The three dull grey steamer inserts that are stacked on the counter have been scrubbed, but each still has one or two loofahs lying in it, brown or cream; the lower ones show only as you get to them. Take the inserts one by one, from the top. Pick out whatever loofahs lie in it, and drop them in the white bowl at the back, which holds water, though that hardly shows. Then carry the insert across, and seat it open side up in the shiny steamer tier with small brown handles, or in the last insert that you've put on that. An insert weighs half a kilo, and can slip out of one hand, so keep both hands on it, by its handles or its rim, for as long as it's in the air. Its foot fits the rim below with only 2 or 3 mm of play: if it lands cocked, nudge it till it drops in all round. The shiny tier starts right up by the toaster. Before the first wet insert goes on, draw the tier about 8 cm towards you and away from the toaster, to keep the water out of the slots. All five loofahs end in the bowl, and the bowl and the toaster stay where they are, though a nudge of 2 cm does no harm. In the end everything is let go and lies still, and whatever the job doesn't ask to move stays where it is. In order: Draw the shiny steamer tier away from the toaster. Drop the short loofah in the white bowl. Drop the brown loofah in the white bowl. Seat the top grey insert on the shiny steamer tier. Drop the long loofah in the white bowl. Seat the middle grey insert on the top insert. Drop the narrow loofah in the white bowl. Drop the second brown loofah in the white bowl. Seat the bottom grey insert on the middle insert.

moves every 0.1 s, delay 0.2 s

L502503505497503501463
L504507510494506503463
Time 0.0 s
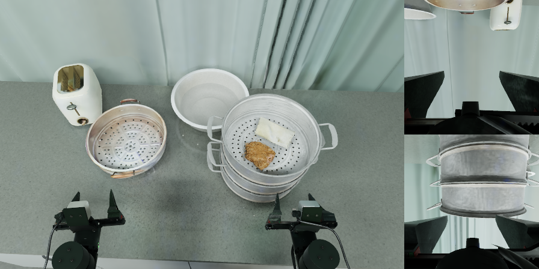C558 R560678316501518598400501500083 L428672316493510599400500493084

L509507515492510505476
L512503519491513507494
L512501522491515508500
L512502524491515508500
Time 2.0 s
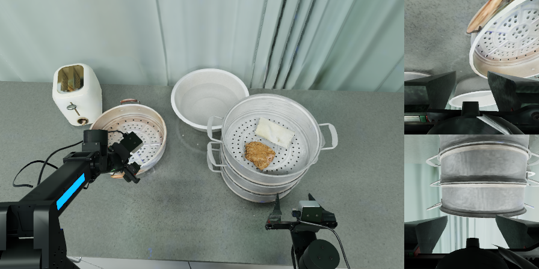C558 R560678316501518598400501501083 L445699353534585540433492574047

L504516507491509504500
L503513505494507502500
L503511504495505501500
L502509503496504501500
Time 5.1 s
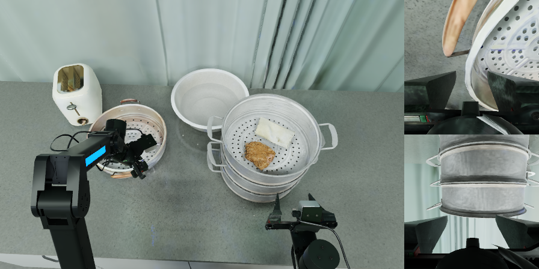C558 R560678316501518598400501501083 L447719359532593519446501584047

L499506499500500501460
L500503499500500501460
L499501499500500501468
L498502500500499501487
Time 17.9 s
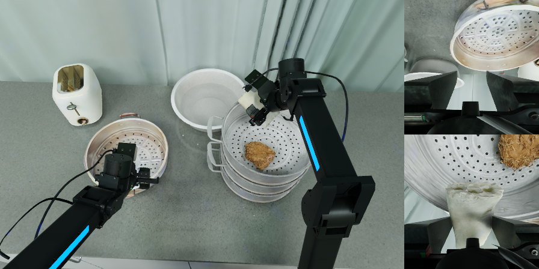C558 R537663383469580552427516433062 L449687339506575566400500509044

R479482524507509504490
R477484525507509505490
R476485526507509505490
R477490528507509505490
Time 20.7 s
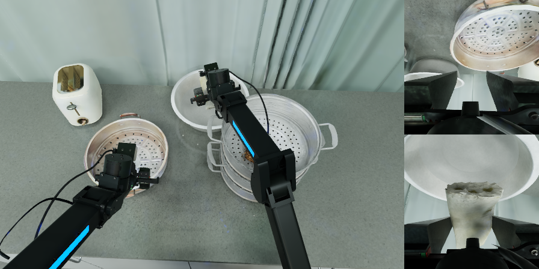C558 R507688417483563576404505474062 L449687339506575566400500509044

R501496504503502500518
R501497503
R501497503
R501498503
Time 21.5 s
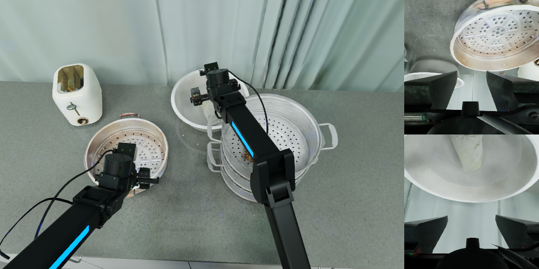C558 R507687418484561578403506476082 L449687339506575566400500509044

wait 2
R505488493497498499500
R510477486494496498500
R517464476491493497500
R523459469489491497500
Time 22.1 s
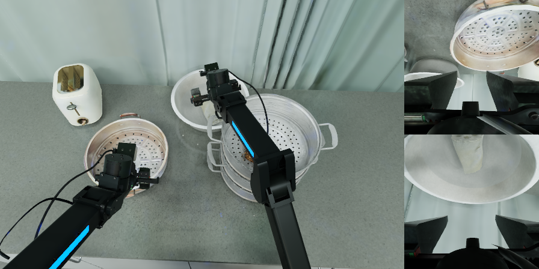C558 R508684416484564575404506474082 L449687339506575566400500509044

R522469466488490496500
R519480466488490496500
R517489466488490496500
R518490466489490497500
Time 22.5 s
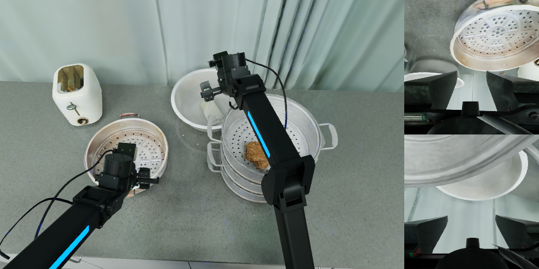C558 R516669405479572566407506464082 L449687339506575566400500509044

R520490466489490497500
R520493465489489497500
R519499463488489497500
R519501462488488497500
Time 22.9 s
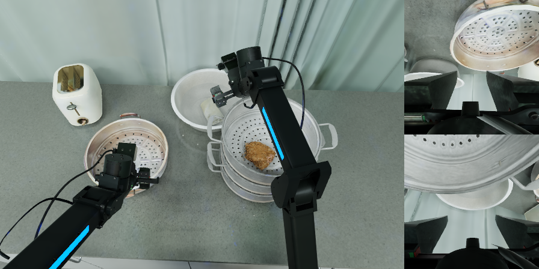C558 R523665394476581553411504454082 L449687339506575566400500509044

R519504463488488497500
R519507463487489497500
R518511463488489497500
R518513463488490497500
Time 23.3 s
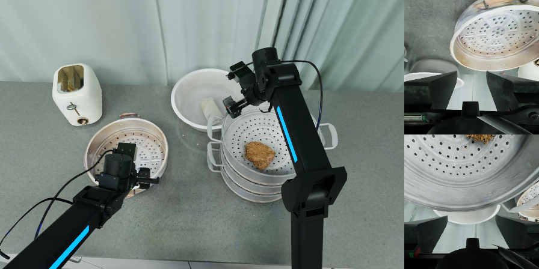C558 R530666381474589538418500443082 L449687339506575566400500509044

R517513465490490498500
R517514466490491499500
R509508478494494500500
R508507481495495500500
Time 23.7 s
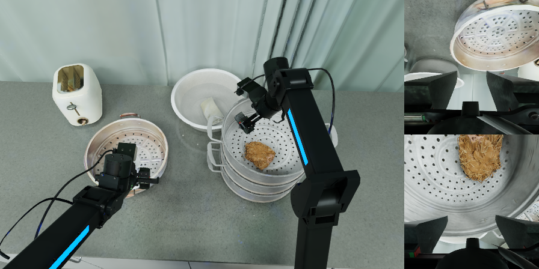C558 R537671368474594523424495435082 L449687339506575566400500509044

R507508480496494501500
R509509480496495501500
R505504487497496501500
R503503489498497501500
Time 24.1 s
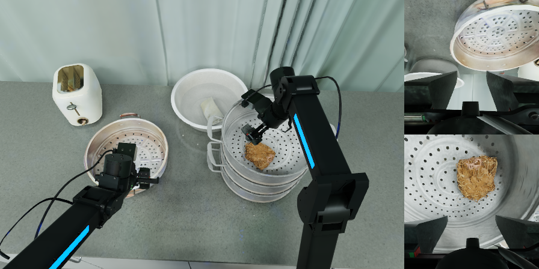C558 R541675361475595516427492432082 L449687339506575566400500509044

R503503487498497501500
R504503488498498501500
R503502490498498501500
R502502491498498502500
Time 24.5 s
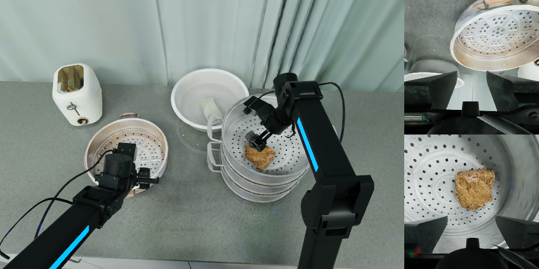C558 R542677358475596514429492430082 L449687339506575566400500509044

R502502491498498502500
R502501491498498502500
R501500492
R500499493
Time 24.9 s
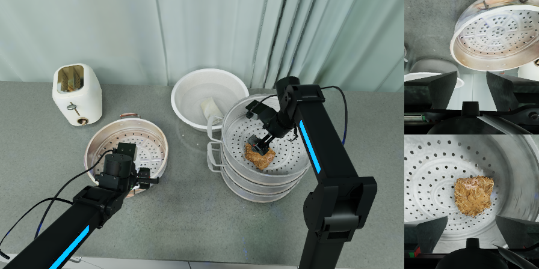C558 R544679356475596512430491429082 L449687339506575566400500509044

R499498495
R498498496
R498498497
R498498497
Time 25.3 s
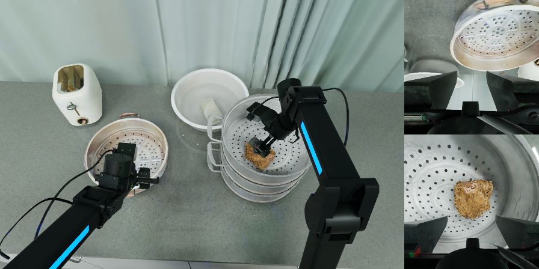C558 R544679355475596512430491429082 L449687339506575566400500509044

R498498496
R499499497
R499499498
hold
hold
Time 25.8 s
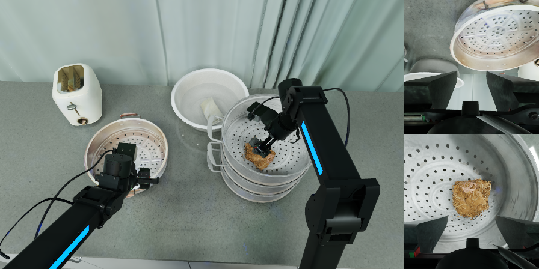C558 R544678355474596511431489429082 L449687339506575566400500509044

hold
hold
R500509500
R500518500
R500523501
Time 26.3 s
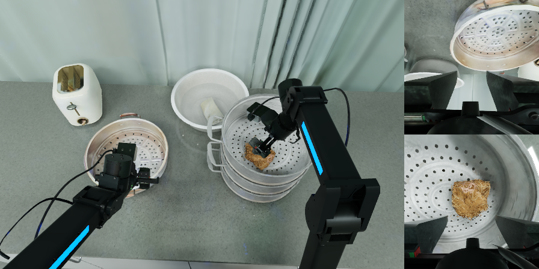C558 R544679354473596511431489429082 L449687339506575566400500509044

R500520503
R500517503
R500511503
R500509502
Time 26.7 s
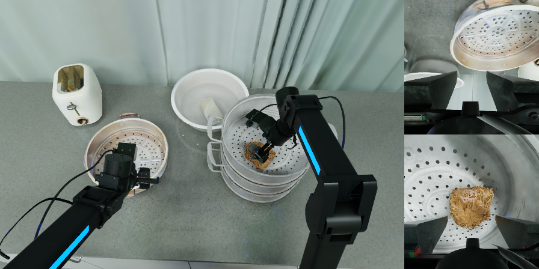C558 R544687354473596510431488429082 L449687339506575566400500509044

R500509502
R500510501
R500510501
R500510501
